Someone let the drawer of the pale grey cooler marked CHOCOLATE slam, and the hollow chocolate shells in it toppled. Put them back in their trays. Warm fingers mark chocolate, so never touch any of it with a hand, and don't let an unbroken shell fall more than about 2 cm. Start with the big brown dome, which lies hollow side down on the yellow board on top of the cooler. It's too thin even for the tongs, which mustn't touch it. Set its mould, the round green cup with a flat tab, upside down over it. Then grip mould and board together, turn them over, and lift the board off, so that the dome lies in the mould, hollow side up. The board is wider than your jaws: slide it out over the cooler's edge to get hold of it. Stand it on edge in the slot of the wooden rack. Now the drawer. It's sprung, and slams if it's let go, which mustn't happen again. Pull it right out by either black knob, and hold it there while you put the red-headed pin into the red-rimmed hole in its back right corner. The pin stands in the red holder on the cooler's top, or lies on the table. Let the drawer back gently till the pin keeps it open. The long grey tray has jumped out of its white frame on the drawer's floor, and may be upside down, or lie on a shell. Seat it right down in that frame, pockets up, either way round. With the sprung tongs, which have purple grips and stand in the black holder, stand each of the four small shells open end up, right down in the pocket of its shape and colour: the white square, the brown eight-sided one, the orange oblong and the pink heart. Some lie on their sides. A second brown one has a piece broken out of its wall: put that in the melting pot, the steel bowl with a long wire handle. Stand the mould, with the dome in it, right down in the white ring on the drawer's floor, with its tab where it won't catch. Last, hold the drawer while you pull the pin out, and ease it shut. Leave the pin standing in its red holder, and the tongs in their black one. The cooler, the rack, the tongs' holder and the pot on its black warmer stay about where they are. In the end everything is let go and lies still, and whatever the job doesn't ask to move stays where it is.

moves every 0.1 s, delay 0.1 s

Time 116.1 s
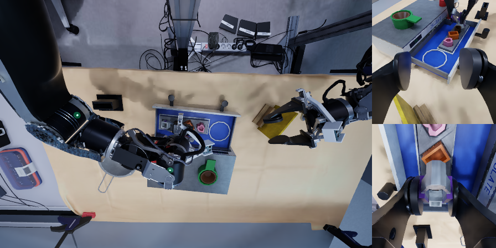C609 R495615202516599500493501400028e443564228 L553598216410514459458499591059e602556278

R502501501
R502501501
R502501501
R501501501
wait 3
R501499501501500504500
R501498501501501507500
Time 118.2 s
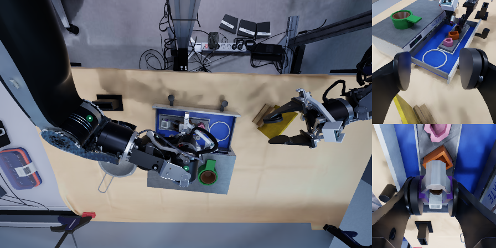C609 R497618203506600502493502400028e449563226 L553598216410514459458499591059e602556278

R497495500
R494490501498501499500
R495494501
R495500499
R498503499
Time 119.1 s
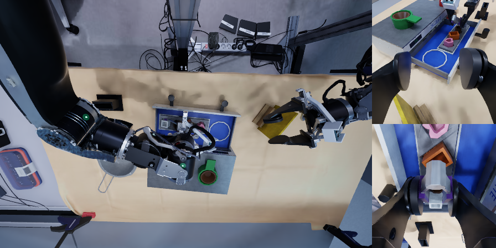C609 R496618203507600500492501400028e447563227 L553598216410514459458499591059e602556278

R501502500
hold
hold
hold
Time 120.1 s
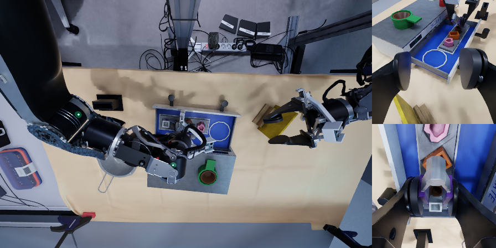C609 R497617203520598499493500400028e441564229 L553598216410514459458499591059e602556278

R490489500498501483500
R489490500498501482500e469507521
R487491500498501483500e470507522
R486492501499502483500
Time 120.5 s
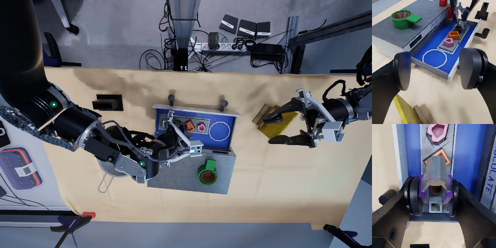C609 R495613203544590497494500400028e430565235 L553598216410514459458499591059e602556278

R485492501499502483500
R485493500498502484500
R485494500498501484500
R485494500498501484500e477493517
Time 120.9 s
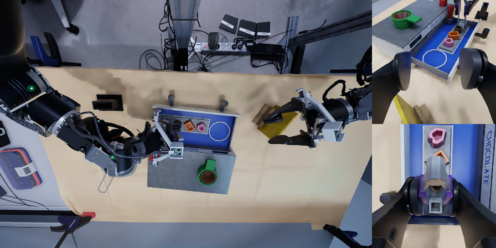C609 R491609204565576495494499400028e421567243 L553598216410514459458499591059e602556278

R484495500499502484500e478490516
R481498500499501485500
R483499500499501487500
R485501500499502489500
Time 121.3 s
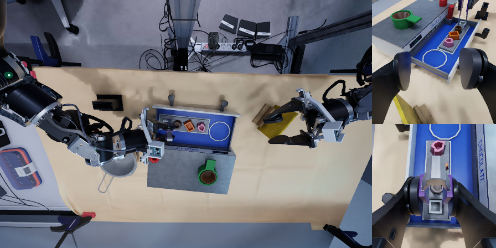C609 R487607205582557494494498400028e414565249 L553598216410514459458499591059e602556278

R487500499499501493500
R490501500500500496500
R493502500
R495504499
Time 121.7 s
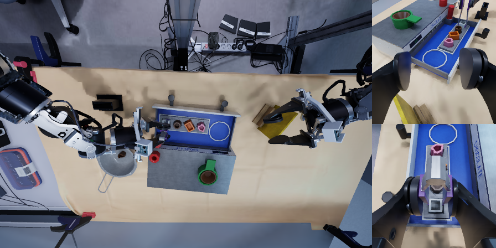C609 R484607205588547493493498400028e411563250 L553598216410514459458499591059e602556278

R496503499500500501514
R497502499
R498501500500500501496
R498500499499500501490
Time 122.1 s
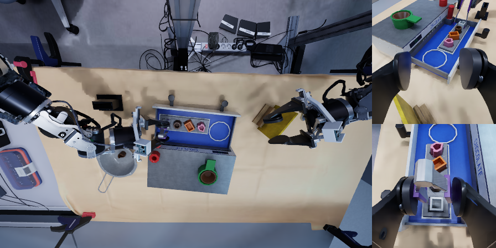C609 R484607205588547493493498400039e411562250 L553598216410514459458499591059e602556278

R498499499499501501494
hold
R498500500
hold
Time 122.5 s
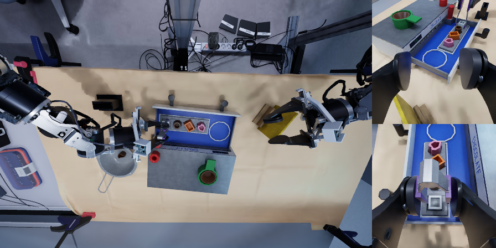C609 R483608204587548492492497400034e411562250 L553598216410514459458499591059e602556278

R500491500
R500483501
R494475502500504499500
R488472502500509499500
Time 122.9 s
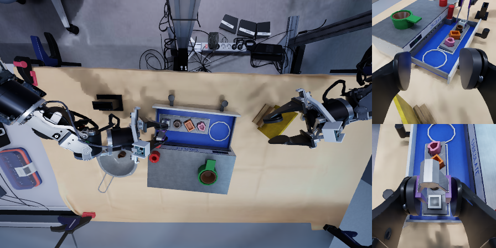C609 R483604205587549492491499400034e409560251 L553598216410514459458499591059e602556278

R473483504499519500500
R462492504498527500500
R456502511501530501500
R456503513501530501500
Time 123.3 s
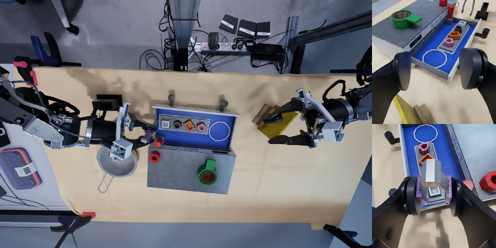C609 R472598206581548467464497407033e401553261 L553598216410514459458499591059e602556278

R457502513501530500500
R457503513501530500500
R457503514501529501500
R458503514501529501500
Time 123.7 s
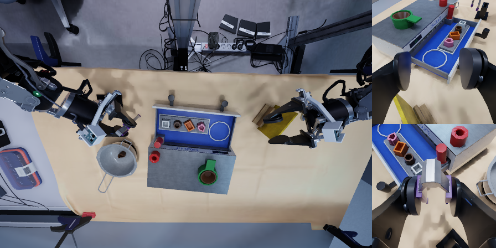C609 R456599210561548436429497430033e395546275 L553598216410514459458499591059e602556278

R459503514501529500500
R460504515502529500500
R462505515502527501500
R465504513501525501500
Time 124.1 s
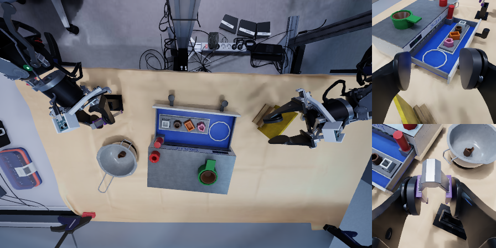C609 R439599214530548417406498465033e393539281 L553598216410514459458499591059e602556278

R472503511501520501500
R477502509501516500500
R484501506500512500500
R488500504500508501500e500503506
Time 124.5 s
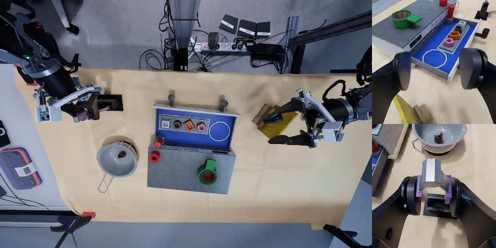C609 R429600218507549413400499492033e392538283 L553598216410514459458499591059e602556278

R494499501499504501500
R497502503
R499503503
hold
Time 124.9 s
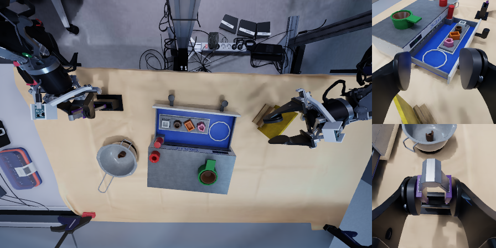C609 R426600219502549413400498497033e392538284 L553598216410514459458499591059e602556278

R500498498
R500498498
R501499499
hold
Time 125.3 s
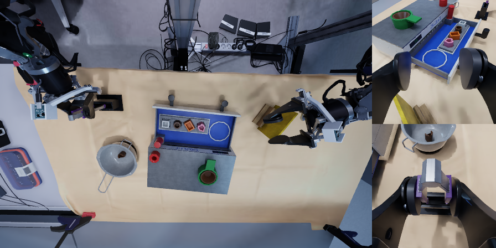C609 R426600219501549413400497497033e392538284 L553598216410514459458499591059e602556278

hold
hold
R502506499
R503513499
R502523500
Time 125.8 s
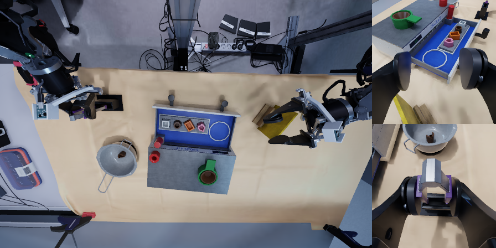C609 R427601218502548412400498497033e393540284 L553598216410514459458499591059e602556278

R500529502
R500528503
R501525502e505522508
R500518502e505517510
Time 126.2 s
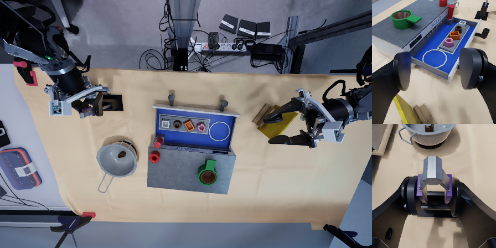C609 R427609218501548412400497497033e394548284 L553598216410514459458499591059e602556278

R499514503
R499511504
R499509502
R499506501501500500526
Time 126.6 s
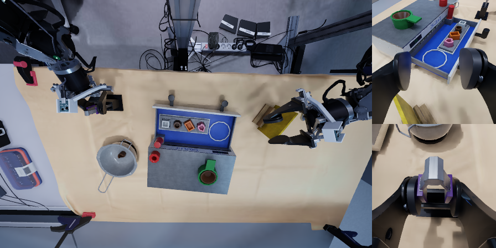C609 R427614218501548412400497497033e395552286 L553598216410514459458499591059e602556278

R499504501501500500526e501504506
R499502501501500500514e501503505
R498503502
R499504503
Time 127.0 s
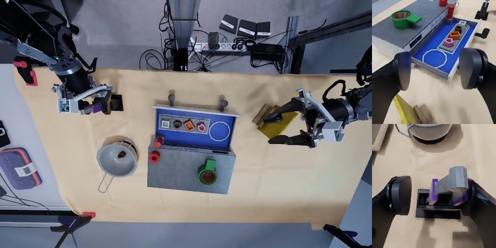C609 R427614218501548412400497497058e396553288 L553598216410514459458499591059e602556278

R499503501
R500502501
hold
hold
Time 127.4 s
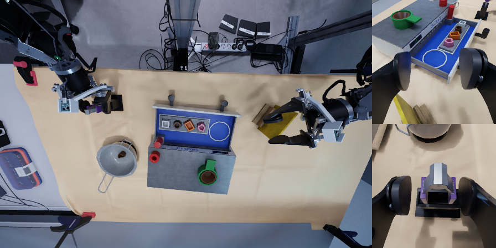C609 R427614218501548412400497497058e396553288 L553598216410514459458499591059e602556278

hold
hold
hold
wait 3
R500499502500500500519
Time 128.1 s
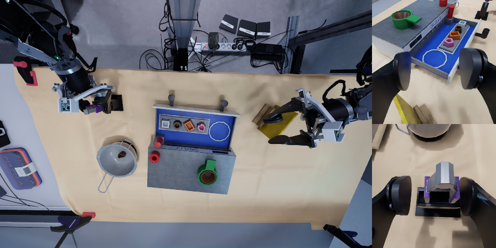C609 R427615219501548412400497497058e396553288 L553598216410514459458499591059e602556278

R500498503500500500519
R499491514500500500510
R499484523
R497481512504500499500
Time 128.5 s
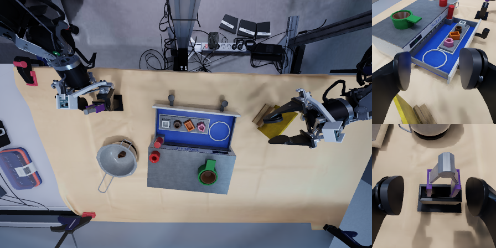C609 R428613222501548412400499498076e395551288 L553598216410514459458499591059e602556278

R496480496508500498500e494476500
R497480464509500496500e499497495
R499487444510501494500
R500486430508502493500
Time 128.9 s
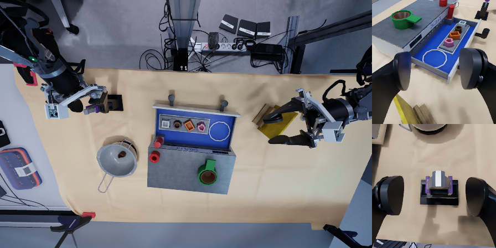C609 R427609219503562422400503498076e394547287 L553598216410514459458499591059e602556278

R501482423506503493500
R515480426504501495500
R529482431504498495500e529537442
R550483447501494497505e533532446
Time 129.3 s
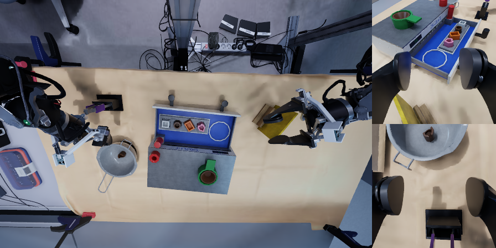C609 R428608195506574433400509502076e400559273 L553598216410514459458499591059e602556278

R562485462499492499505
R570489474500490500500
R569489477499490502500
R568489477499490502500
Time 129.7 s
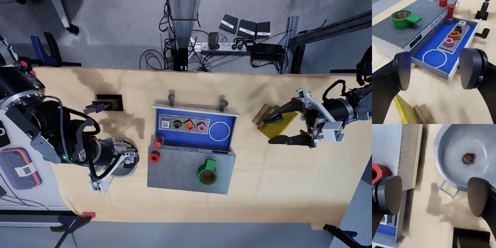C609 R450605182512576436401509492081e412568255 L553598216410514459458499591059e602556278

R568490478499489502500e548512461
R568490478499490502500e553511464
R570491480500490501500
R570490480500490502500
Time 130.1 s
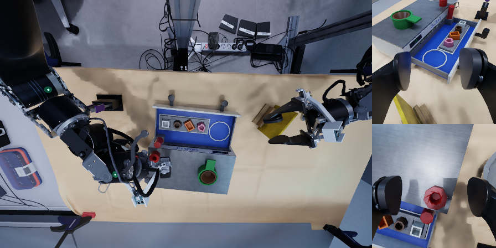C609 R474603174516577439402505480081e429571240 L553598216410514459458499591059e602556278

R568490480500490502500
R565490481500490502505e559494477
R561490482500491503505e558492482
R552492487501493501500
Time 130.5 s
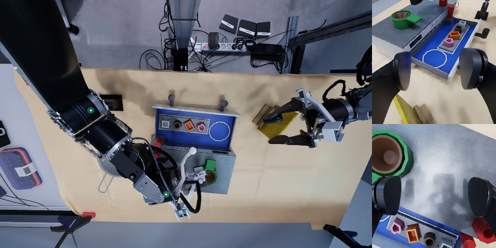C609 R498601167520579442405501468084e449569230 L553598216410514459458499591059e602556278

R543491489500494501500
R529493491499496501500
R520495494
R511496497
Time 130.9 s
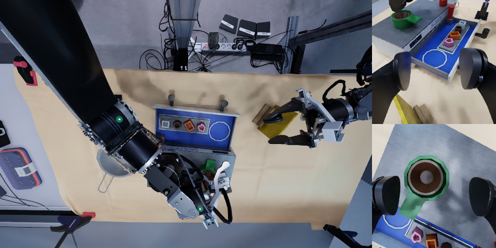C609 R512600164523580445408500462085e463565226 L553598216410514459458499591059e602556278

R505497498
R501497498
R500498498
R500498498
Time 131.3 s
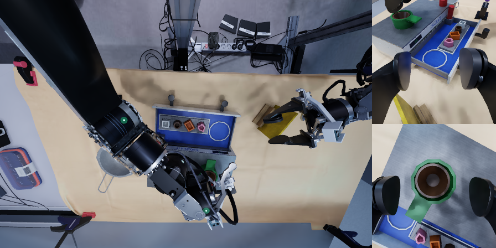C609 R514599164523580445408500461085e466564226 L553598216410514459458499591059e602556278

R500498498
R500498498
hold
hold
hold
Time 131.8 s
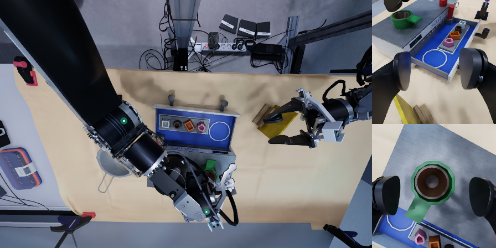C609 R514599163523580445408500461085e466564226 L553598216410514459458499591059e602556278

hold
R502505502
R505510504
R504518504
R501525503
R498522502
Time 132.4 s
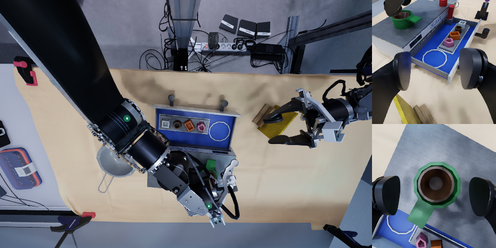C609 R516602163524579443408500461085e467565227 L553598216410514459458499591059e602556278

R499518503
R500509502
R500505502e498499499
R500502501501500500465
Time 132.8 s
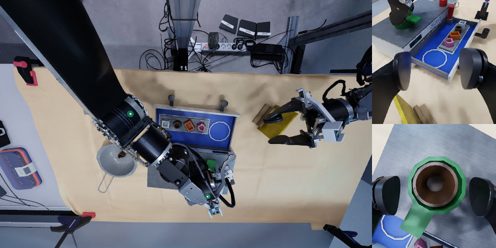C609 R516607164524580444408500461085e468567228 L553598216410514459458499591059e602556278

R498501500501500500465
R497499498500501500479
R497500499500501500485
R498500499500500500485
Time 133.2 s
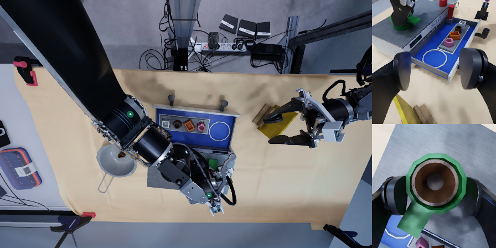C609 R517608164524580445408500460066e467567228 L553598216410514459458499591059e602556278

R498500499500500500485
R499492500
R500484500
R508480515499491499490
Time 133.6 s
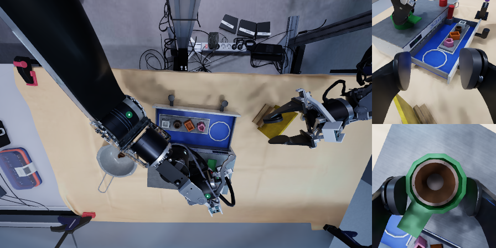C609 R515607164523581446408500461066e466567227 L553598216410514459458499591059e602556278

R515480530499482499490
R519486545499475499490
R519492552500472500490
R519506554500471500490
